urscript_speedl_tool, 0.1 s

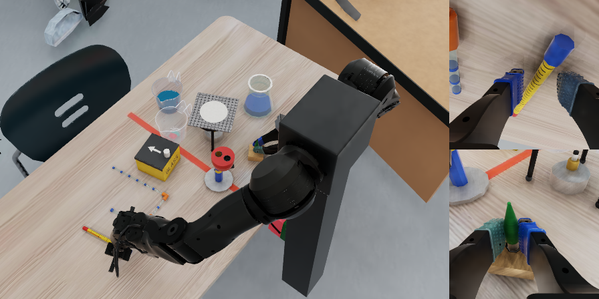R 101 1162 797, -94 33 -3, -4 0 100, 12. L -268 1190 508, -35 92 18, -23 10 -97, 29. Camera 1206, 1 83 56, 100 -1 0

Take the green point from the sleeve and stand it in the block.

speedl(in_tool([-0.032, -0.001, 0.010, 0.00, 0.00, 0.00]), a=5) # right
rq_move(255) # right
speedl(in_tool([0.000, 0.000, 0.000, 0.00, 0.00, 0.00]), a=5) # left
rq_move(173) # left
